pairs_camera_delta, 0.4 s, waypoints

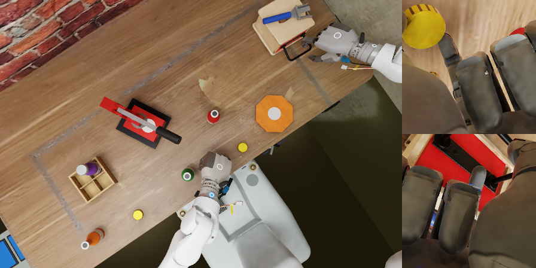R 376 -290 925, -12 -11 99, 52 84 16, 29, tips -66 -142 232, -63 -181 233, -33 -144 134, -12 -146 130, 7 -153 122. L 58 116 931, -18 5 98, 12 -99 8, 32, tips -56 143 218, -56 187 220, -24 149 122, -4 151 119, 16 156 110. Camera 979, 1 -7 -100

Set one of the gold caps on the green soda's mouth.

R: position x=+0 y=+0 z=+0 rotation rx=+0.1 ry=-0.1 rz=+0.0 grip=-1 thumb thumb_x=+0 thumb_y=+0 thumb_z=+0 index index_x=+0 index_y=+1 index_z=+0 | L: position x=-70 y=+59 z=-100 rotation rx=-0.1 ry=+0.6 rz=+7.8 grip=-32 index index_x=+0 index_y=+0 index_z=+0
